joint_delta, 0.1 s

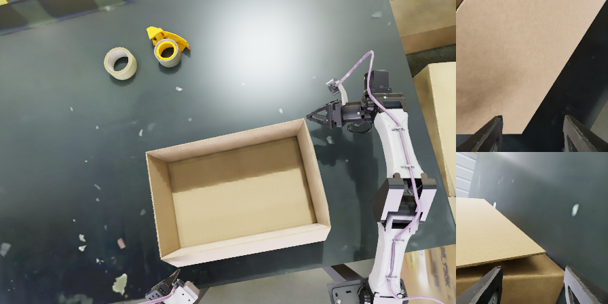R joints -12 148 127 -62 -65 -18, 533 -264 101, 24 88 -41, 32 -47 -82, 46. L joints -43 30 32 -50 -3 19, 148 183 156, 52 -41 -75, -80 -55 -25, 45. Camera 295 -74 1042, 19 8 -98, -18 -98 -12

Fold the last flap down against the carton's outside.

R459323365562577538540 L594514635366557506541
